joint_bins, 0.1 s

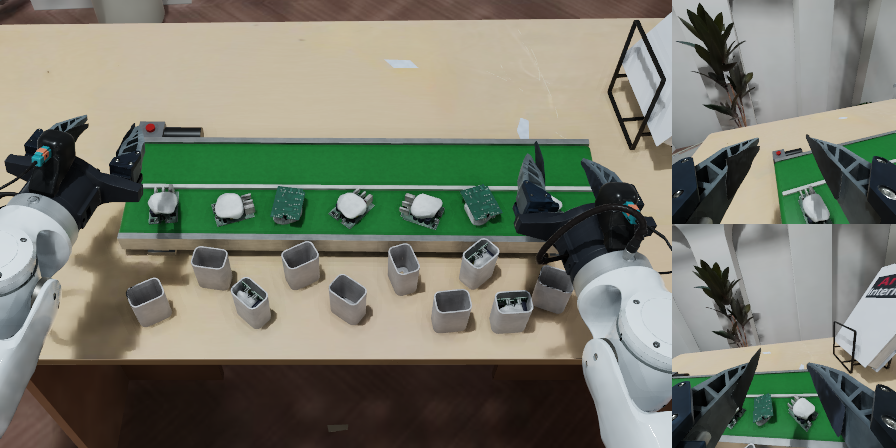R joints -92 -68 83 -101 31 14 -4, 570 -215 182, 98 15 -15, 12 -98 -19, 56. L joints 83 -53 -80 -91 -31 14 -2, 597 302 182, 96 -15 -22, -18 -98 -10, 56. Camera 3 -3 869, 57 4 -82, 4 -100 -2

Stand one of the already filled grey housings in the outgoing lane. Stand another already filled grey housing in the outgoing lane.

122 129 128 122 127 133 124 175 133 130 129 121 128 132 128 177
